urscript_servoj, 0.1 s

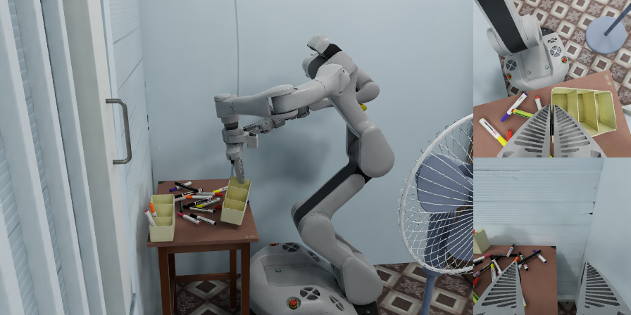R joints -129 3 8 -162 4 -17 6, 329 -254 236, 92 1 -40, 1 -100 0, 119. L joints -34 51 98 -107 7 -51 -77, 361 131 162, -16 -6 -98, 28 96 -10, 2. Camera 559 1782 870, -10 -93 -34, -99 11 0
servoj([-2.2500, 0.0562, 0.1317, -2.8303, 0.0755, -0.2936, 0.1116]) # right
rq_move(2) # right
servoj([-0.5954, 0.8985, 1.7048, -1.8609, 0.1299, -0.8953, -1.3494]) # left
rq_move(250) # left

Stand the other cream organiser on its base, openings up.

servoj([-0.6928, 0.8072, 1.8383, -1.7157, 0.0054, -0.8319, -1.3686]) # left
rq_move(255) # left
